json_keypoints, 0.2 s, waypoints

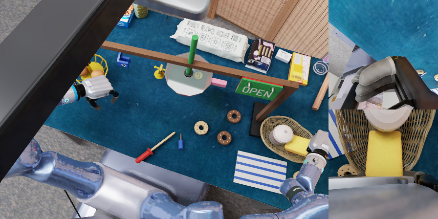R 419 -580 87, 3 -1 -100, 98 -20 3, 58, tips -23 68 136, -29 143 136, -29 83 76, -47 87 73, -63 88 64. L 283 214 143, -34 -32 -89, 80 -59 -9, 43, tips 33 78 135, 38 139 133, 36 85 76, 53 87 71, 70 91 66. Camera 21 -129 1083, 32 13 -94, 36 -93 0
{"right": {"points": [415.1, -578.9, 206.7, 380.5, -572.5, 85.6, 456.5, -587.7, 87.9], "thumb": [-23.2, 68.5, 136.5], "index": [-29.1, 143.2, 136.0], "middle": [-29.3, 83.3, 76.2], "ring": [-47.1, 86.6, 73.0], "little": [-63.5, 88.0, 64.1]}, "left": {"points": [323.4, 251.9, 249.3, 308.2, 195.1, 140.1, 258.1, 232.4, 145.8], "thumb": [32.7, 77.7, 135.2], "index": [38.0, 139.0, 133.2], "middle": [35.9, 84.7, 76.5], "ring": [52.9, 86.7, 71.2], "little": [70.5, 91.1, 65.5]}}

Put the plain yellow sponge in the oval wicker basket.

{"right": {"points": [417.8, -572.0, 203.7, 405.8, -570.8, 83.2, 437.0, -576.5, 84.2], "thumb": [-23.2, 68.4, 136.5], "index": [-29.1, 143.1, 136.0]}, "left": {"points": [323.5, 251.9, 249.2, 310.0, 193.8, 139.8, 256.3, 233.7, 145.8], "thumb": [32.6, 78.4, 135.1], "index": [38.0, 138.5, 133.1]}}
